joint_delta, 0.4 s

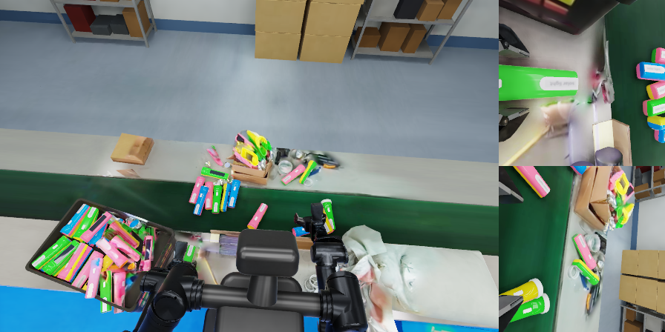R joints 12 -9 1 -123 -4 55 5, 464 -224 171, 81 12 -58, 16 -99 2, 107. L joints 44 25 10 -122 24 48 -2, 225 340 25, 50 -5 -87, -10 -100 0, 66. Camera -122 34 1388, 57 3 -82, 8 -100 2

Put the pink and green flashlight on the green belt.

L499500499502499499500458
